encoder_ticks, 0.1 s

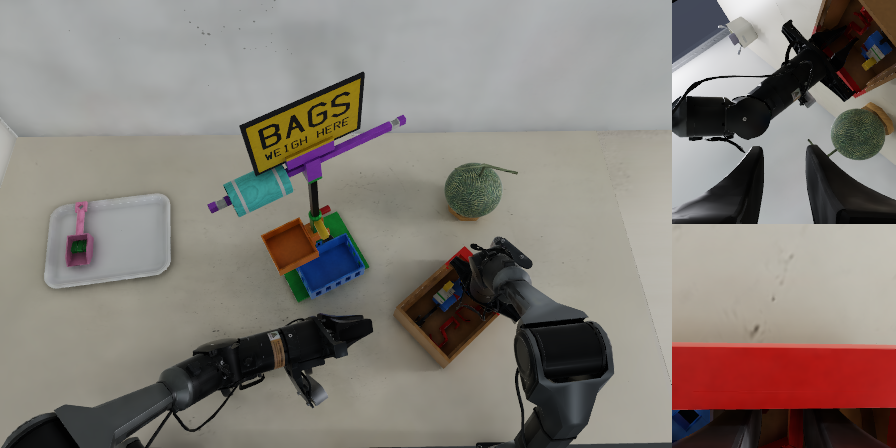R joints 6 107 -53 -15 37 66, 312 -316 24, 5 -18 -98, -76 -65 8, 23. L joints -46 83 -33 42 -38 94, 207 -51 227, 30 -92 -27, 43 38 -82, 24. Camera -2 -7 1046, 43 -1 -90, -2 -100 0
2114,3262,1450,1873,2473,2804,23,1519,2995,1668,2529,1617,3116,24

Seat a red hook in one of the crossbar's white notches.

2113,3225,1435,1889,2523,2779,0,1519,2995,1668,2529,1617,3116,24
